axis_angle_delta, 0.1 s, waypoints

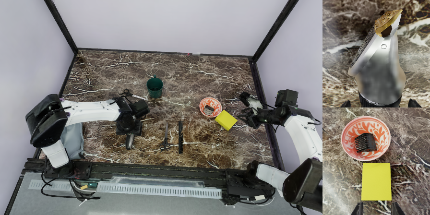R 260 -366 134, 42 48 -77, 73 -68 -2, 32. L 182 141 31, -1 0 -100, -1 -100 0, 63. Camera -121 -11 866, 48 1 -88, 5 -100 1

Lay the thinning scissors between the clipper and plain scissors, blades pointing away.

right position: -0.1 0.0 0.0; rotation: -0.53 -0.43 0.73 0.7
left position: 0.6 0.2 4.5; rotation: 0.78 0.63 -0.01 0.3; gripper: 6.4
